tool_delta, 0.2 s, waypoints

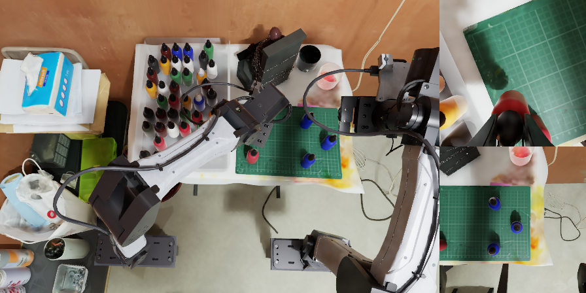R 291 592 260, 2 89 46, 100 0 -3, 98. L 78 775 304, 16 92 36, 91 0 -42, 20. Camera 897, 0 95 31, 100 0 0

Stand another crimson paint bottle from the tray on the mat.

L491506525499501502480
